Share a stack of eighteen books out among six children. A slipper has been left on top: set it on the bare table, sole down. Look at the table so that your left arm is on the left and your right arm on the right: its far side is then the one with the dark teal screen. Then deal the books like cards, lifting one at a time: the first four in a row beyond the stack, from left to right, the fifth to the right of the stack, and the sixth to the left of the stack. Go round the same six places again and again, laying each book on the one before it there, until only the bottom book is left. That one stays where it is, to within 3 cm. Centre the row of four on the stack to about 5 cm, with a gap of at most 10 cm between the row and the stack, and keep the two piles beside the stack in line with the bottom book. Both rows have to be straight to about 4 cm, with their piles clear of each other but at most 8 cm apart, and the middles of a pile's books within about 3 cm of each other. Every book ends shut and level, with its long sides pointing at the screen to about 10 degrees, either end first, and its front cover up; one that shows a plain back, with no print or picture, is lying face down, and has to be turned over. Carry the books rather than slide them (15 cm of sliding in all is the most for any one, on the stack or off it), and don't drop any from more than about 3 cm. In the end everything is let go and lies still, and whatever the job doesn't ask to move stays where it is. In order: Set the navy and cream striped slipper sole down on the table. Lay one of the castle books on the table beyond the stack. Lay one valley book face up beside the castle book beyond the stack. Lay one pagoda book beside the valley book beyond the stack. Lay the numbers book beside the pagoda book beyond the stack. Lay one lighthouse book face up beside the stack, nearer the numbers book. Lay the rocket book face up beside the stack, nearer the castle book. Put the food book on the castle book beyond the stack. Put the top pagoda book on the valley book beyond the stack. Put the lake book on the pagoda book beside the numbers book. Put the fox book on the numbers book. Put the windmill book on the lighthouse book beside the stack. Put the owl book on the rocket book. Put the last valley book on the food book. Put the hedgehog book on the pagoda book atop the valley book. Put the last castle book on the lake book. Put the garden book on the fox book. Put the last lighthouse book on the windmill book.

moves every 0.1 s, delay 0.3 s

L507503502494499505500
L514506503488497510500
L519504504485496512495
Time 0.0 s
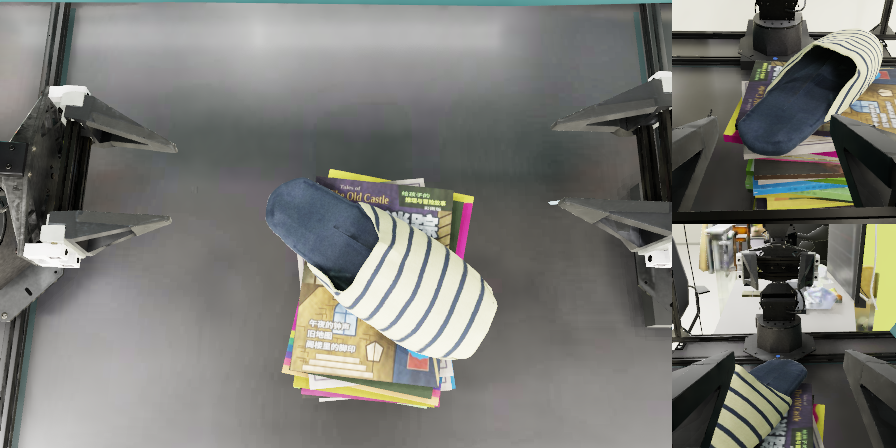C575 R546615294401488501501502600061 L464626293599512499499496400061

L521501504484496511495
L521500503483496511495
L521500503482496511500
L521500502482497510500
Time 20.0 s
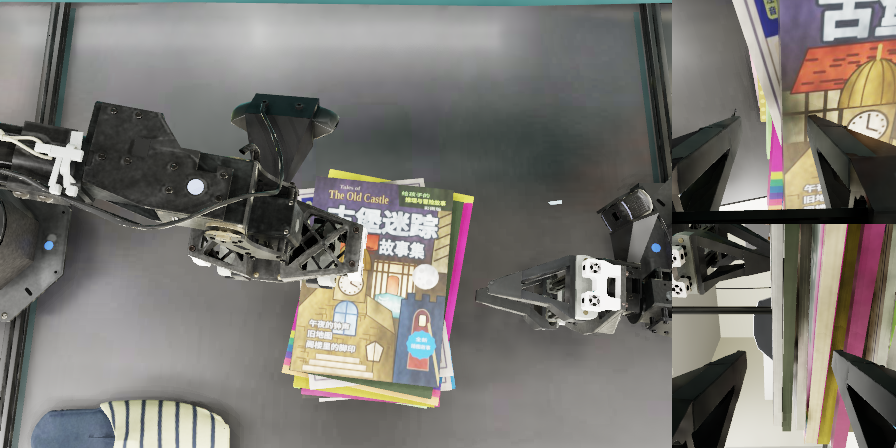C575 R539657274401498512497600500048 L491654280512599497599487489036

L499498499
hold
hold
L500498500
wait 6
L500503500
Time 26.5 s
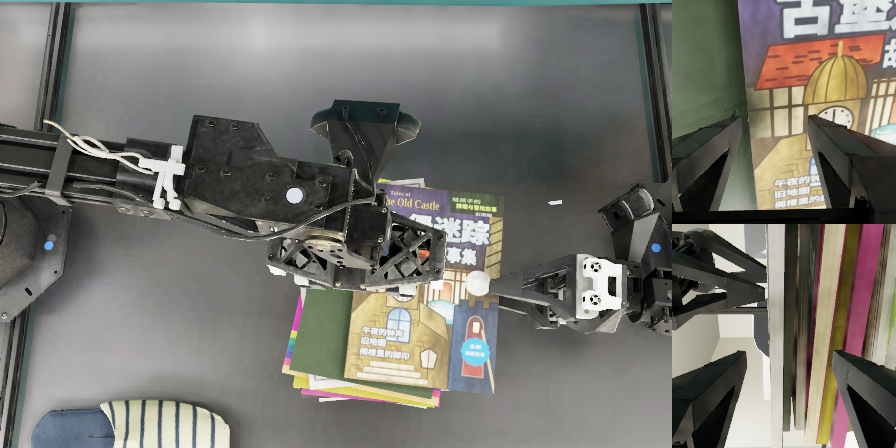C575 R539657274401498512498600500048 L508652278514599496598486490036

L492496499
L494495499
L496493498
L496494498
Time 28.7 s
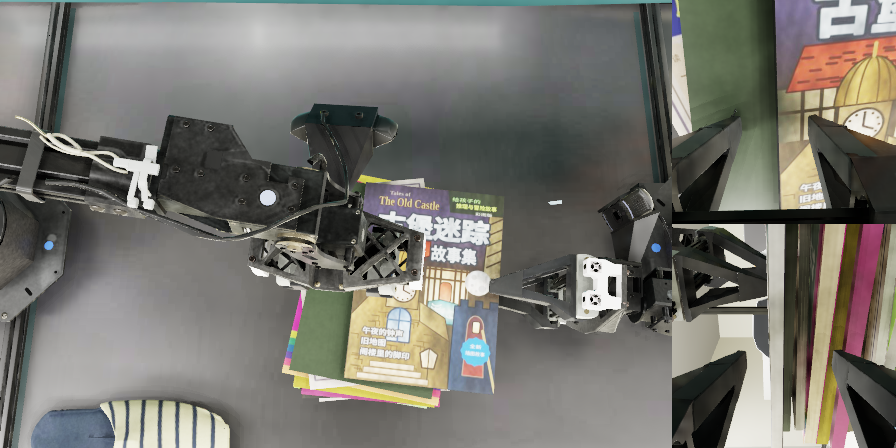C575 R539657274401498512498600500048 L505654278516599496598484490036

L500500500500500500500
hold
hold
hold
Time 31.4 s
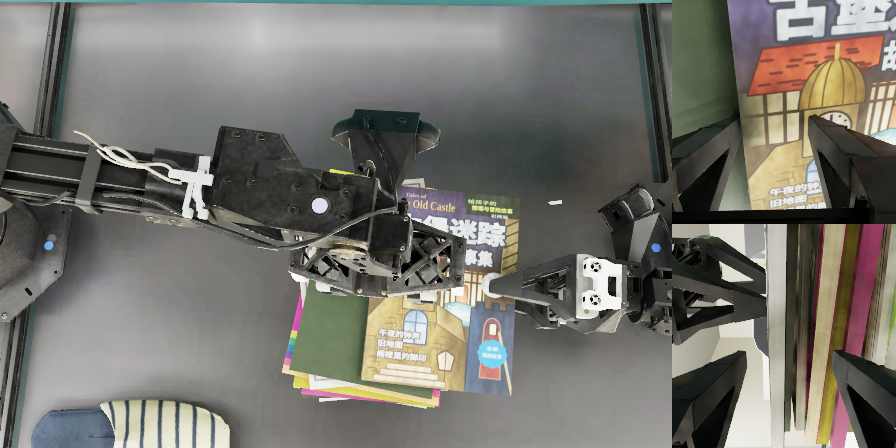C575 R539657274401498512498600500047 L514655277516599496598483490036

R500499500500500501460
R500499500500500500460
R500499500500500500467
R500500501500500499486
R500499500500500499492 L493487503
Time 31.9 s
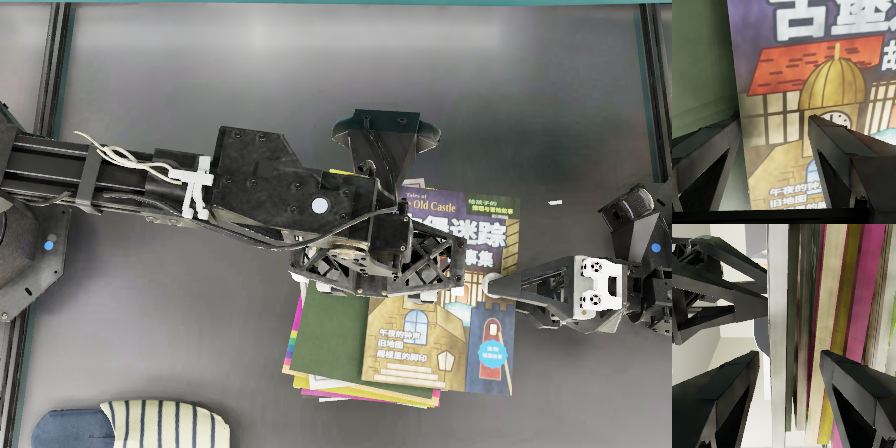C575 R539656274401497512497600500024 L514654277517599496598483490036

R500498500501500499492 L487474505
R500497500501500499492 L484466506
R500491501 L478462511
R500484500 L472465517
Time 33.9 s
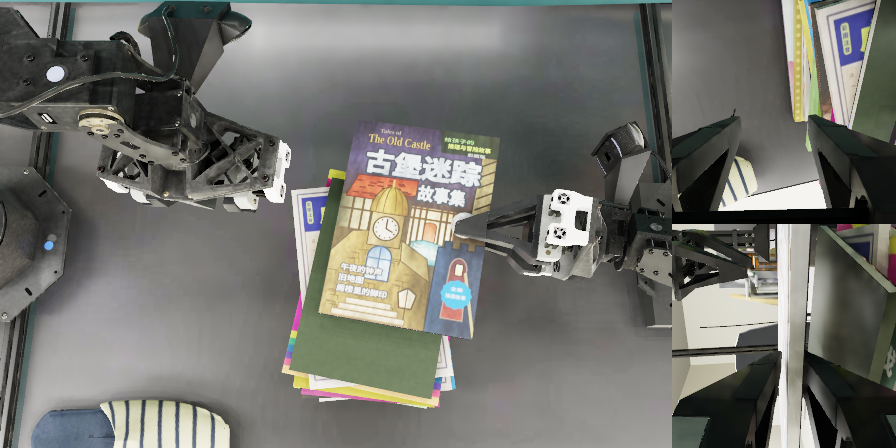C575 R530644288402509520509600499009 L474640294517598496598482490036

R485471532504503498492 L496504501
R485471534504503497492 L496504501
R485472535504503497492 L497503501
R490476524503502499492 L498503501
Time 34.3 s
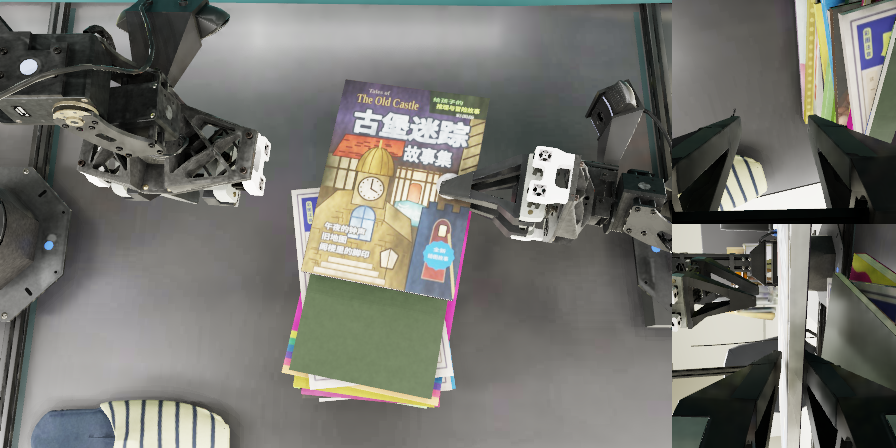C575 R526640297404514523515599501009 L472641295518598496598482490036

R488478523503501498492 L499502501
R484478526503501496492 L499501501
R486480527503502497492
R482484528502502496492
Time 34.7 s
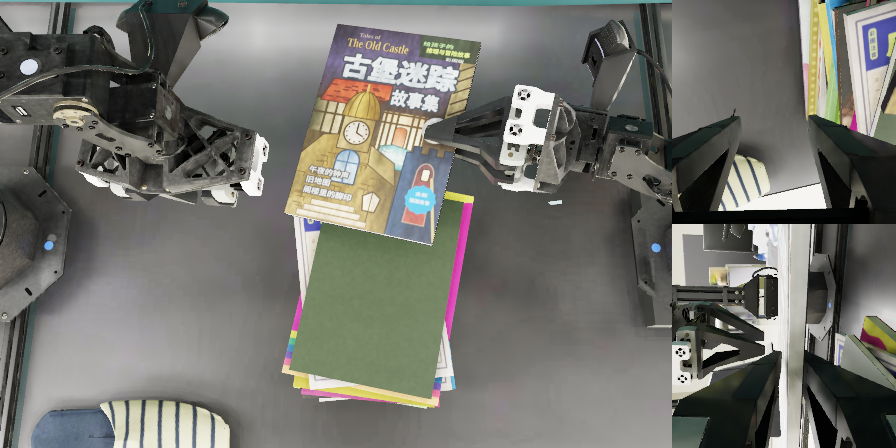C575 R523635308406520527521598503009 L471641295517598496598483490036

R475486528501501496492
R475487526500501496492
R472490526499501496492
R467492524499500496492
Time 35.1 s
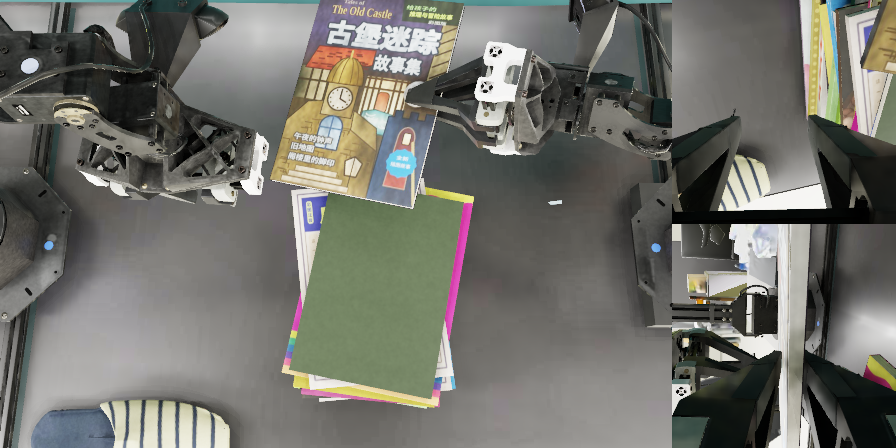C575 R518633317408527528529596505009 L471641295517598496598483490036

R472491518
R470494516499499499492
R466496515498499499492
R471494513498499500492
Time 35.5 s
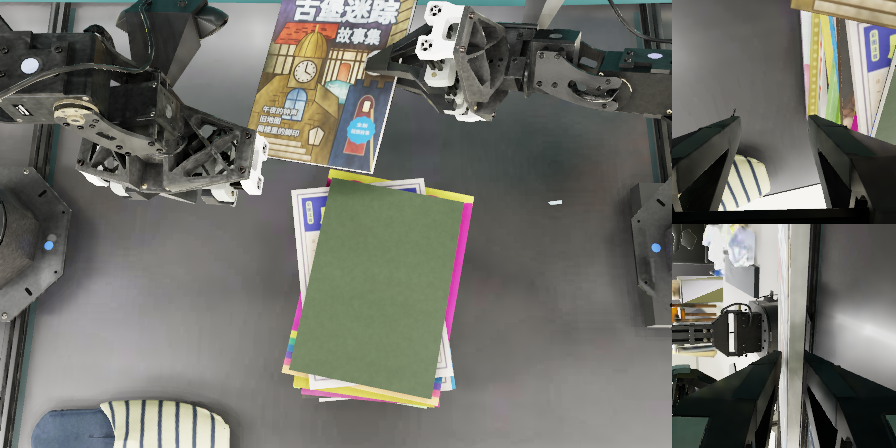C575 R509634326411535528537593502009 L471641295517598496598483490036

R470495512498499500492
R466496512498499501492
R471495510498499501492
R470495509498499501492
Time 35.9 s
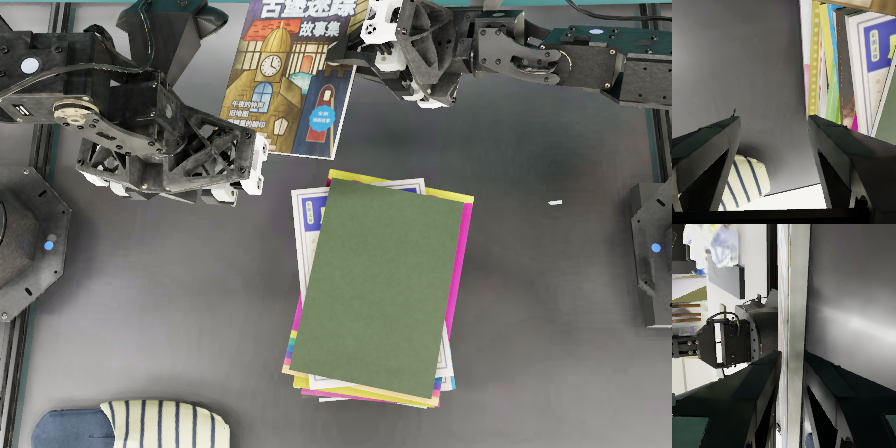C575 R499638330412541526542591500009 L471641295517598496598483490036

R466498510498498501492
R470497507
R469497507499498502492
R466498508498498502492
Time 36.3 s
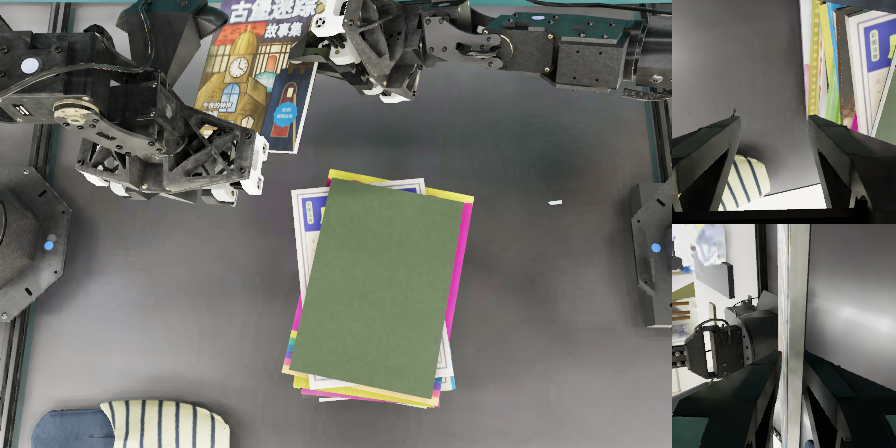C575 R489643333414545522546589497008 L471641295517598496598483490036

R471497507499499502492
R470498506499498503492
R467498507499498503492
R471496505498498503492
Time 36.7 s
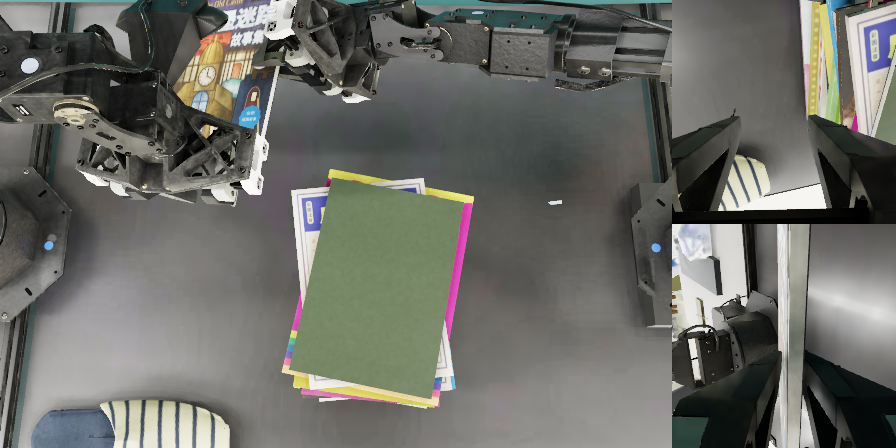C575 R479650335415549519549587495008 L471641295517598496598483490036

R470496505499498503492
R467498505499497504492
R472496505499498504492
R472496506499498504492
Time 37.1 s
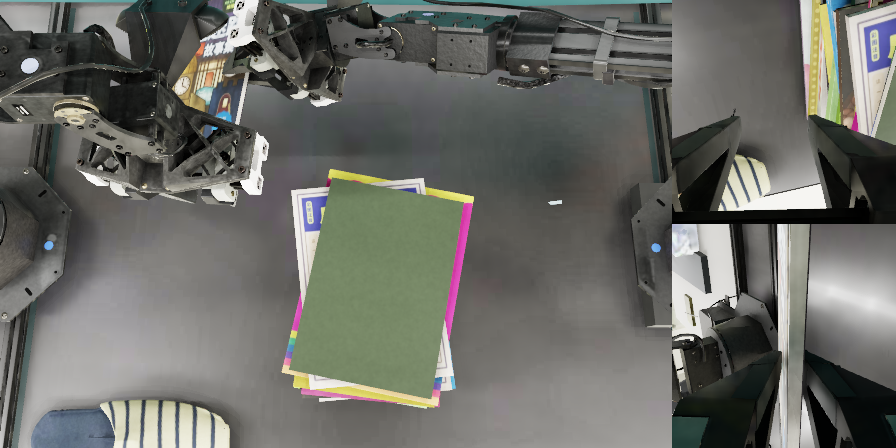C575 R470657337415551515551586495008 L471641295517598496598483490036

R469497506499497504492
R474493505499497504492
R473495506500497504492
R470496508500496505492
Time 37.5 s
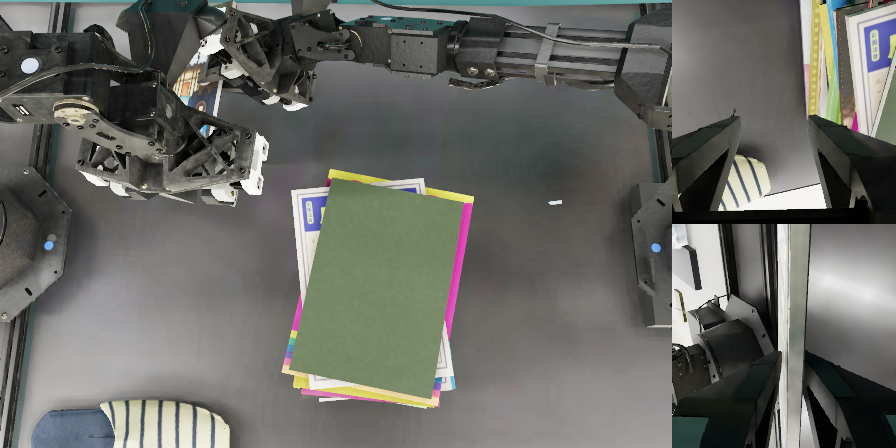C575 R461664338415552511552585494008 L471641295517598496598483490036

R477490507500497505492
R479489507500497505492
R476491509501497506492
R481487507501498505492
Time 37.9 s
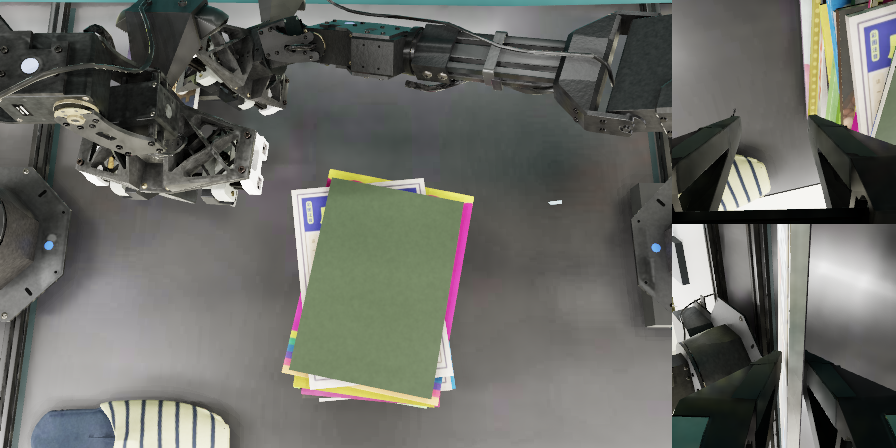C575 R452673339416554505553584495008 L471641295517598496598483490036

R485488506501498505492
R486487505501498506492
R487489506501498506492
R489486505501500506492
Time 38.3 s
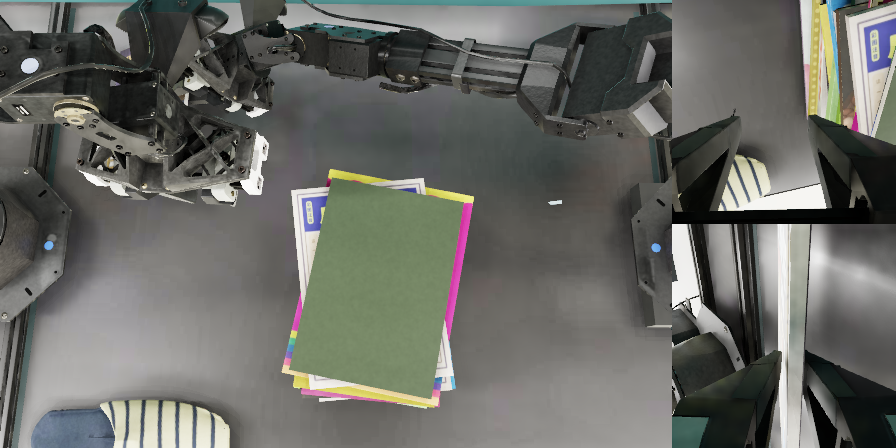C575 R447680341416554502554584496008 L471641295517598496598483490036

R491482504501500506492
R493482503501501505492
R494483502501500505492
R494484502501500505492
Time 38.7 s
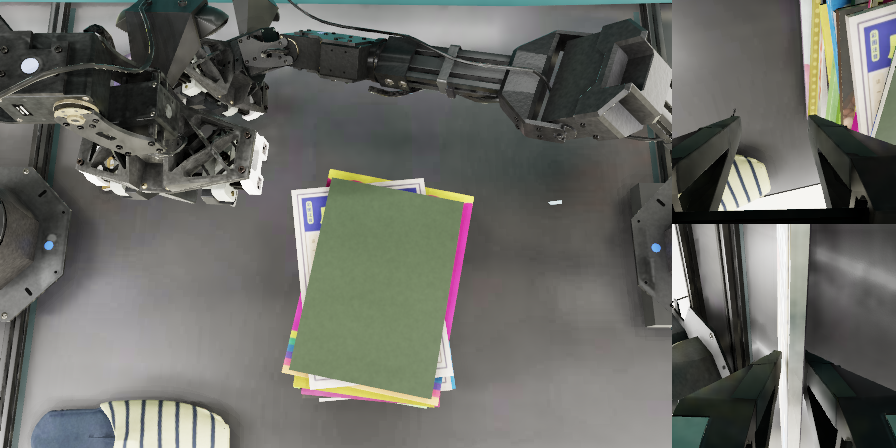C575 R445685342415553500553585498009 L471641295517598496598483490036

R494486502500500504492
R494486502500500504492
R495486502500501504492
R495484501500501504492
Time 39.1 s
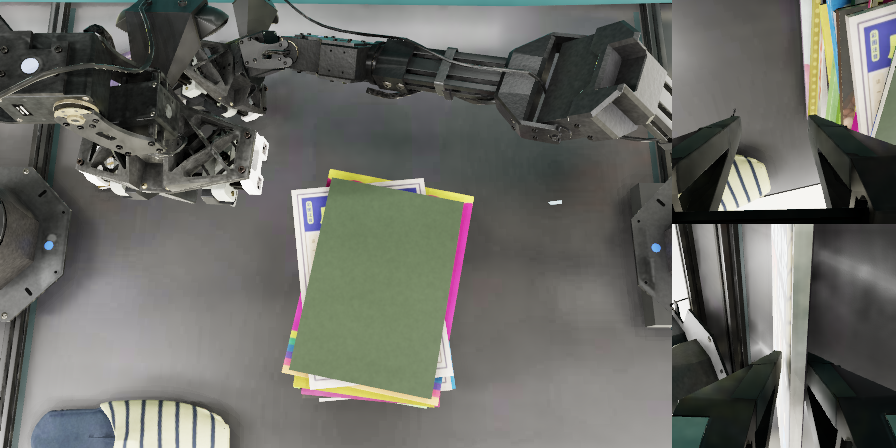C575 R445687342415552500552585498009 L471641295517598496598483490036

R496483501500500503492
R496482501
R496482501500500503492
R497484500
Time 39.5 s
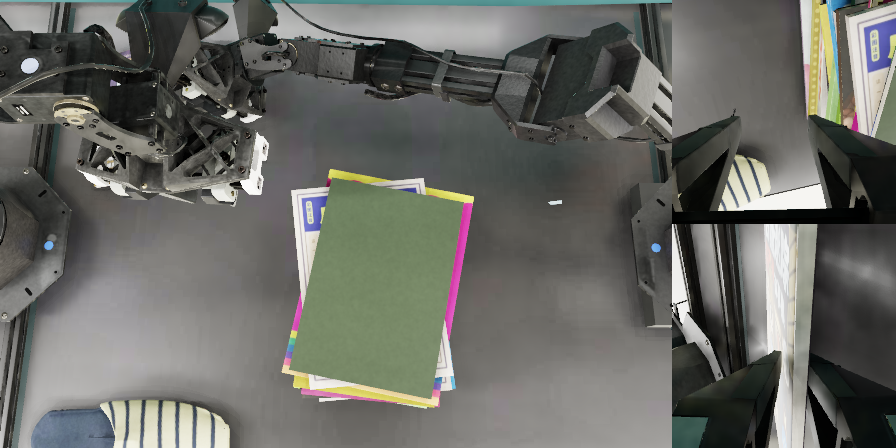C575 R444688343414552501551586498009 L471641295517598496598483490036

R497482501500500503492
R497483501500500503492
R497484500
R497484500
R497486500
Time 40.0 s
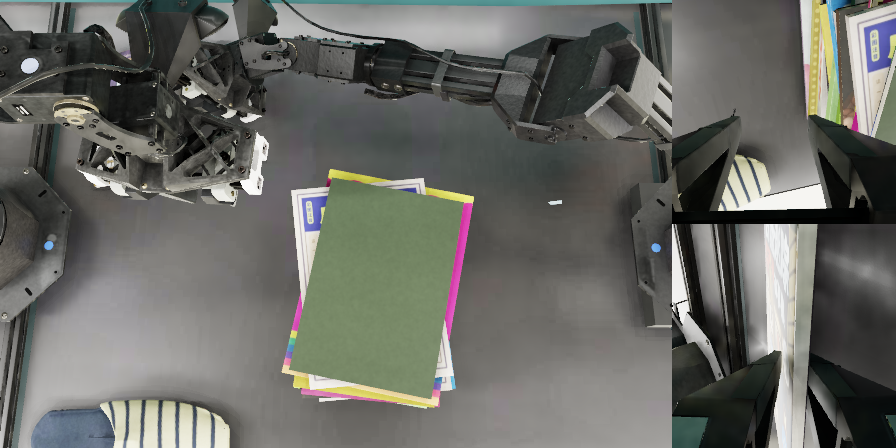C575 R444688343414552500552586498009 L471641295517598496598483490036

R497486501
R497487501
R498488500
R499490500
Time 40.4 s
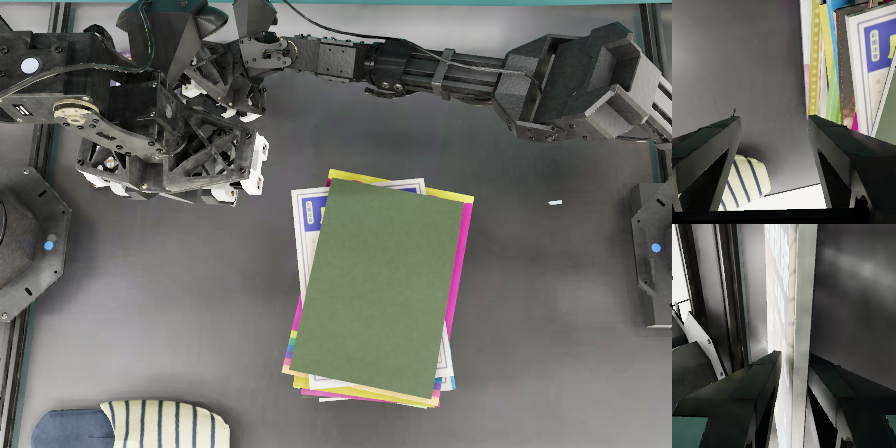C575 R444687343414551500551586497009 L471641295517598496598483490036

R500494501
hold
hold
hold
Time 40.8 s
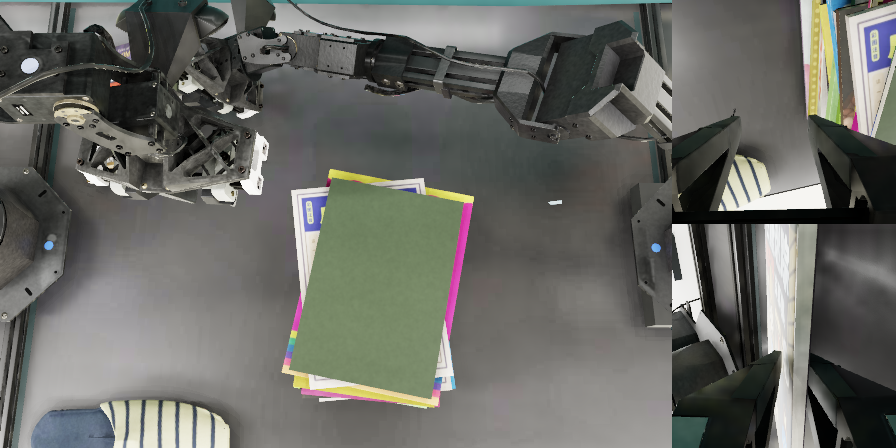C575 R443684343413550500550587497009 L471641295517598496598483490036

R500506501
R500509500
R501512501500500499514
R502517499500500498506
R503522499500500497516
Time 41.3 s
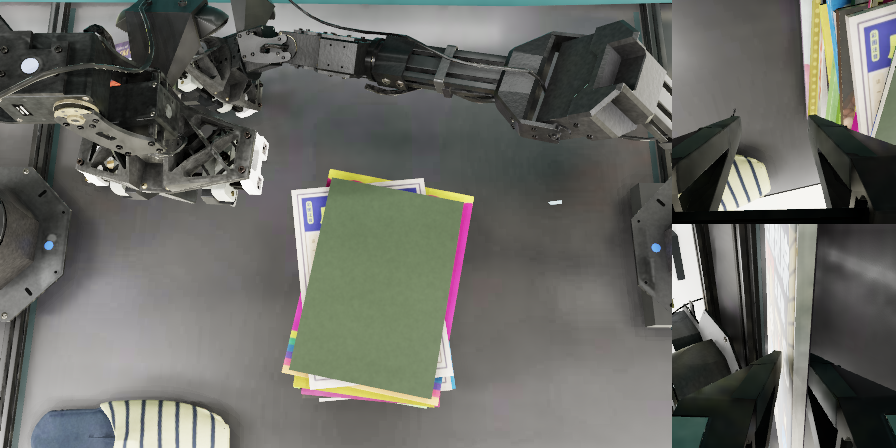C575 R443684343413549501549587498009 L471641295517598496598483490036

R503524499499500497511
R505528499499500496521
R505533498499500495515
R506537498499500495521
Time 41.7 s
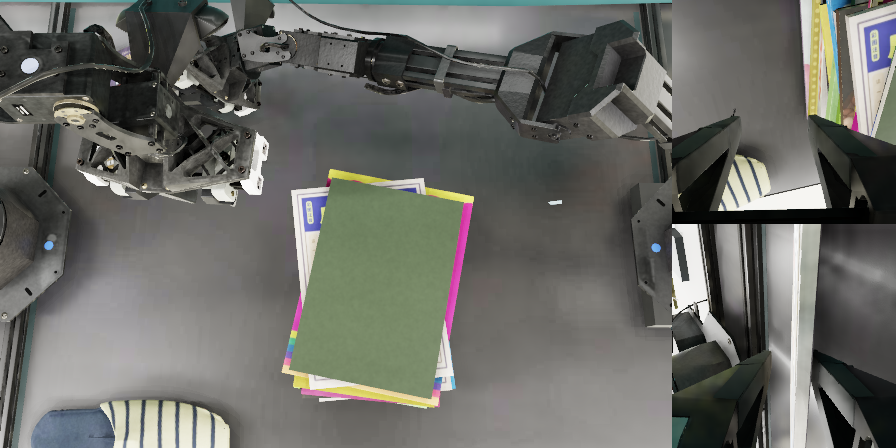C575 R443683343412548501548588499023 L471641295517598496598483490036

R507541498499500494515
R513538498498500494513
R517535498498500494506
R524529498498500495500
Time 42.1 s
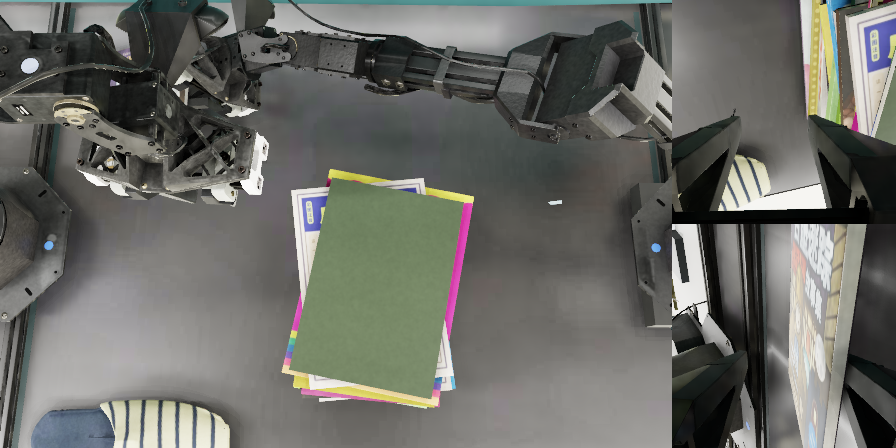C575 R443684344412548502548588499050 L471641295517598496598483490036

R528515499498500497500
R531506500
R533504502498502499500
R527495501498503498500
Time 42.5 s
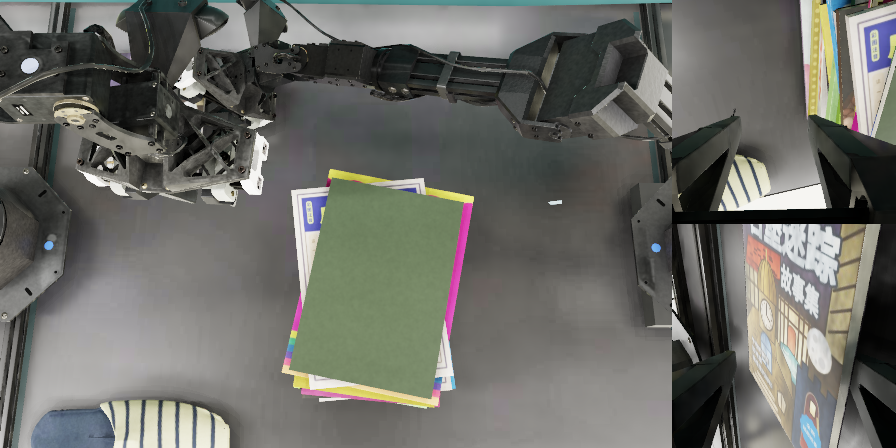C575 R448692342414551501551586500059 L471641295517598496598483490036

R520484499498503498500
R514483498
R513482498501502499500
R513482498502504499500
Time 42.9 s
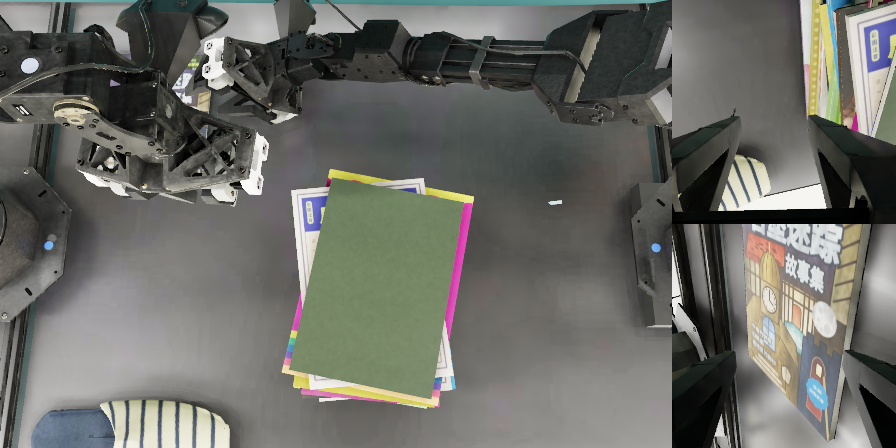C575 R457686344414550503550586499059 L471641295517598496598483490036

R512479499502505500500
R511478493502505500500
R511479488502505500500
R510479483503504501500
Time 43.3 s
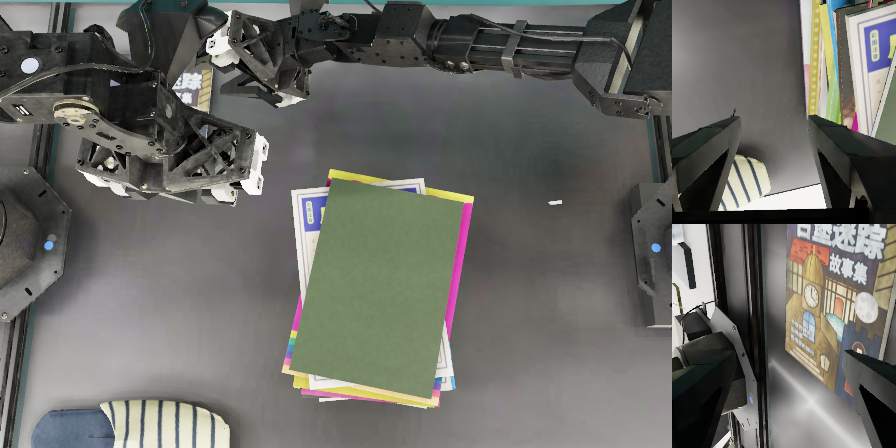C575 R460673345412548509548588498059 L471641295517598496598483490036

R507493486502502499500
R509494486502503499500
R511492483502503500500
R512483479503504501500
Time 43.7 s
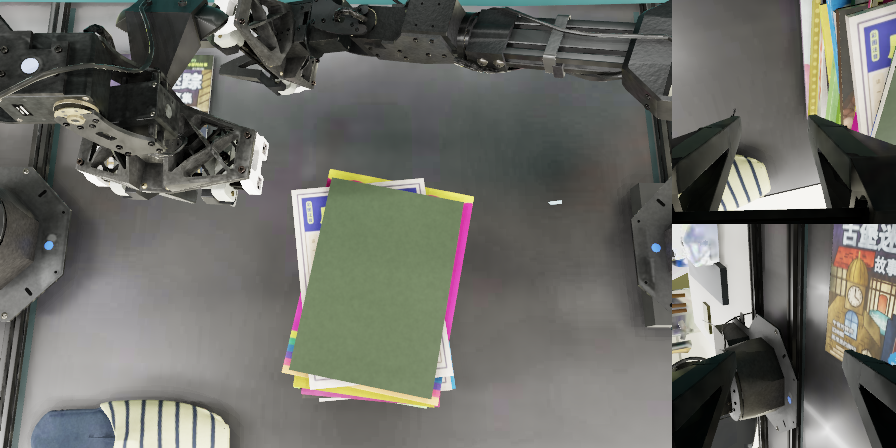C575 R463659343411542517543590498059 L471641295517598496598483490036

R508495481
R509498480501501499500
R513497479501502499500
R515490476501503500500
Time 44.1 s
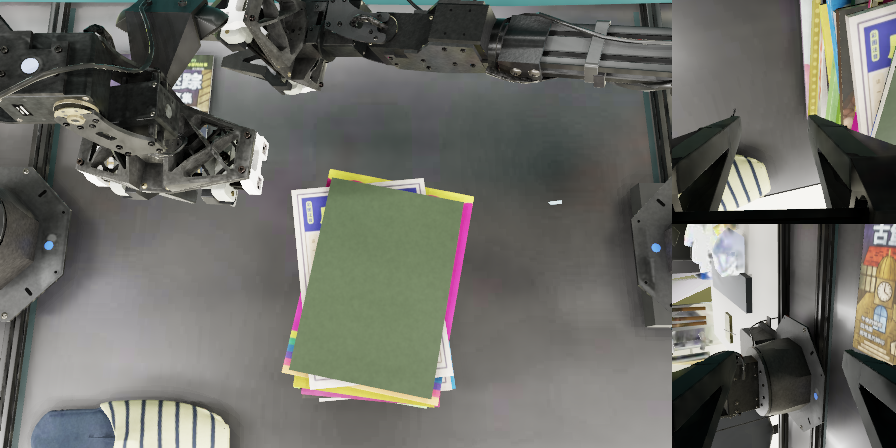C575 R466648339410537523538592500059 L471641295517598496598483490036

R510500480
R511504478501501498500
R515504477501501499500
R517497472501502500500
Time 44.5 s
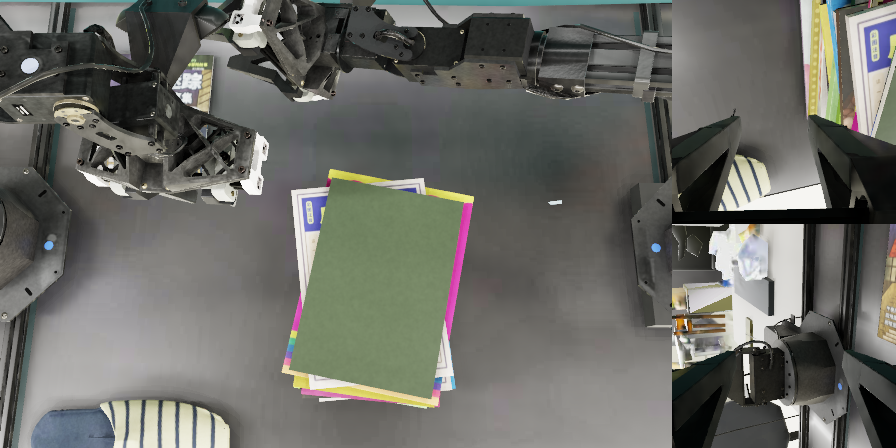C575 R471639334410532528534594500059 L471641295517598496598483490036

R511506478
R512509477502500498495
R517508475501501498500
R520505471502501499500
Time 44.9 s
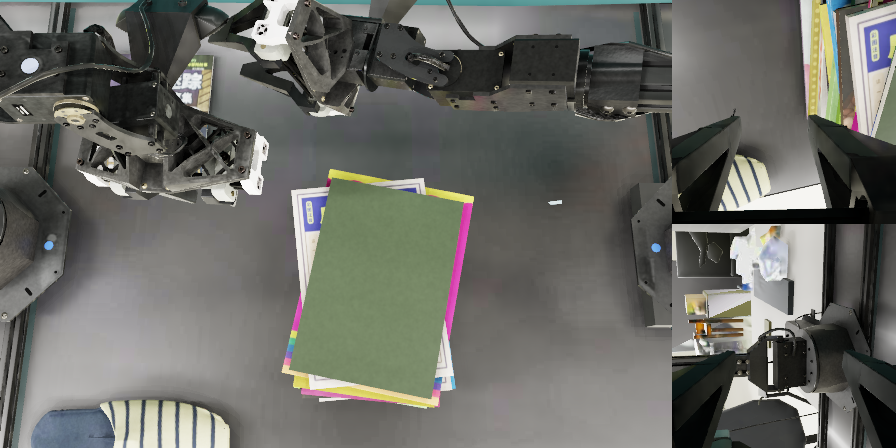C575 R476631327409528531529596500059 L471641295517598496598483490036

R513511477
R514515478501500497500
R518515476500500498500
R522513470500500499500
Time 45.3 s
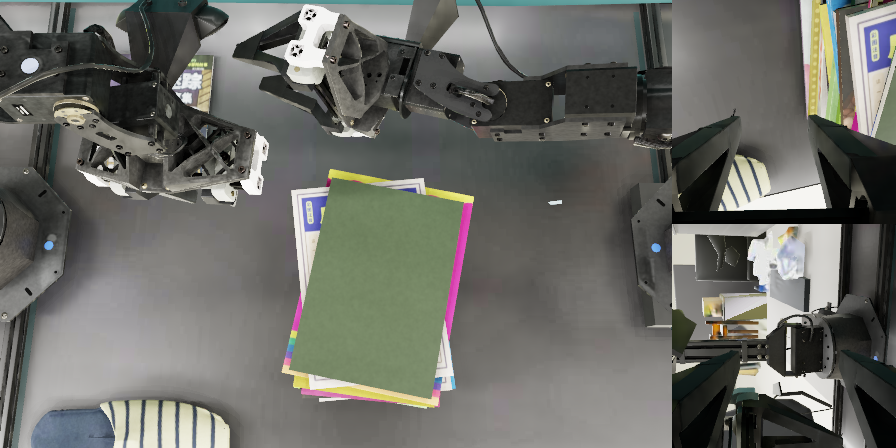C575 R483624319409523534525597501055 L471641295517598496598483490036

R514516477501499497500
R515519477502499496500
R520523476501500496500
R525522470501500497500
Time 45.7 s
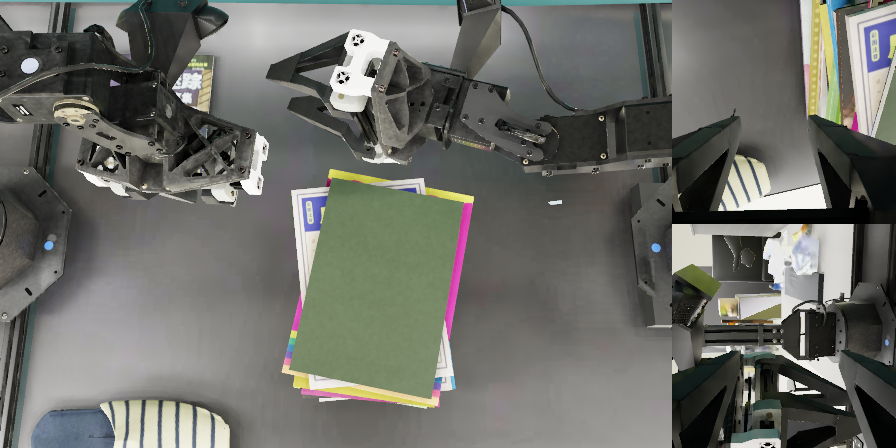C575 R491620312408519535520598500055 L471641295517598496598483490036

R514524476501499496500
R515527479501499496500
R521529478501499497500
R526529473502499497500
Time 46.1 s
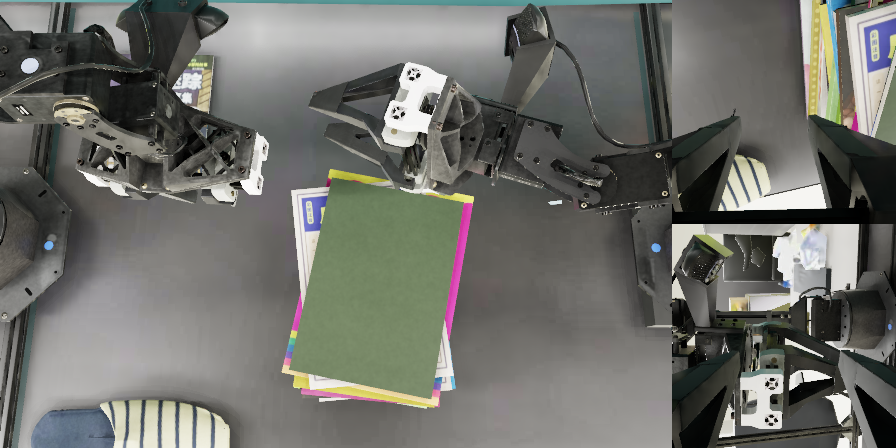C575 R500618304408516537517599500055 L471641295517598496598483490036

R527532472502498496500
R527534473502498496500
R524536477502498495500
R524538479503499495500
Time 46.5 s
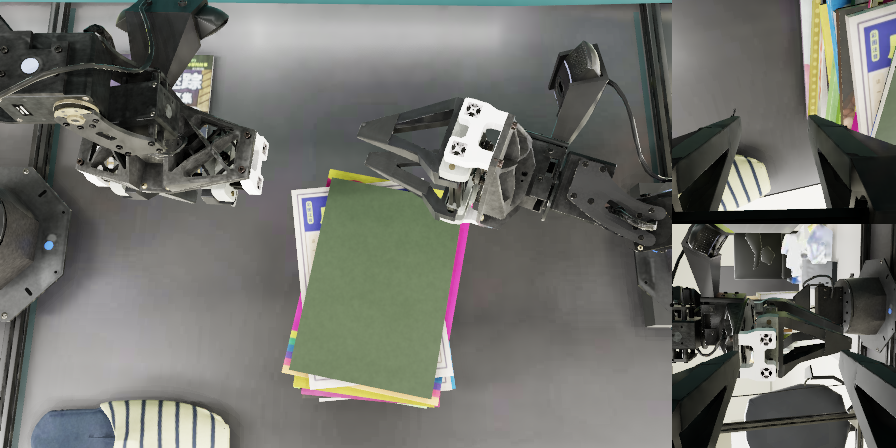C575 R509619298408513537513599498055 L471641295517598496598483490036

R525540479503499496500
R521539481503498495500
R521540481504497496495
R523542482504498496495
